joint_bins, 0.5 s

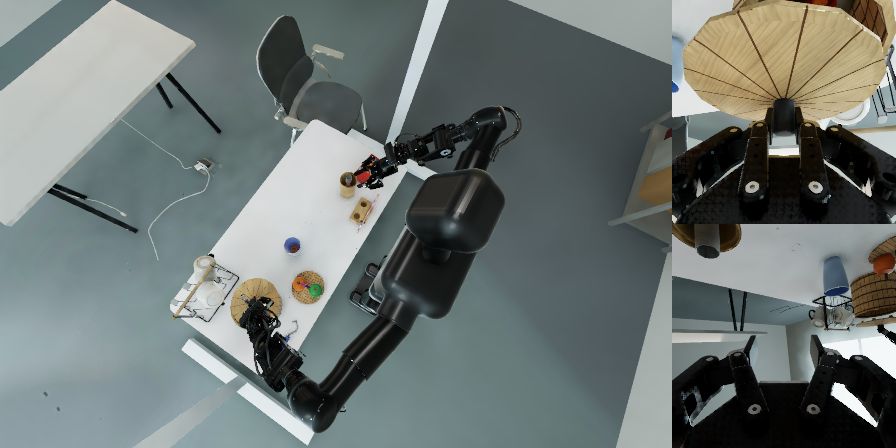R joints 59 -83 -4 119 -98 -7 8, 337 -216 280, 61 61 -51, -66 74 10, 57. L joints -77 73 22 -86 80 -9 -11, 425 406 224, 64 -19 -74, 29 96 0, 24. Camera 147 261 1297, 16 -25 -95, -85 -53 0

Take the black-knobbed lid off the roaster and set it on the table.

128 128 128 128 128 128 128 167 122 134 126 83 133 126 154 26
